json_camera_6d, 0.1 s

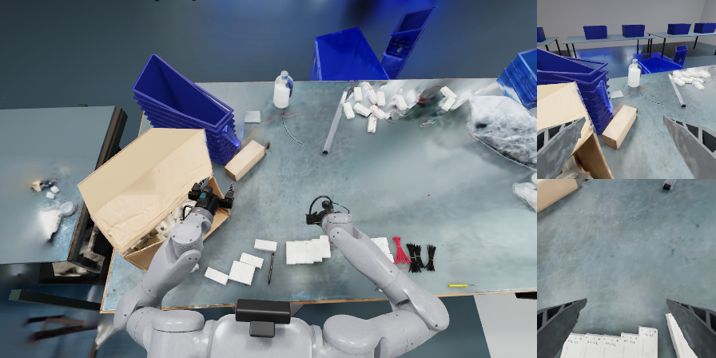R 205 145 1124, -7 -6 100, 100 -7 6, 78. L -163 13 945, 20 -64 74, 98 20 -9, 78. Camera 1240, 2 -48 -88
{"right": {"position": [0.205, 0.145, 1.124], "rotation": [-0.065, -0.996, -0.062, 0.996, -0.069, 0.063], "gripper": 0.078}, "left": {"position": [-0.163, 0.013, 0.945], "rotation": [0.092, -0.739, -0.668, 0.975, 0.203, -0.090], "gripper": 0.078}}

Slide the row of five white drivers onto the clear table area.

{"right": {"position": [0.199, 0.146, 1.126], "rotation": [-0.069, -0.996, -0.055, 0.995, -0.073, 0.075], "gripper": 0.078}, "left": {"position": [-0.162, 0.014, 0.945], "rotation": [0.092, -0.738, -0.669, 0.975, 0.204, -0.092], "gripper": 0.078}}
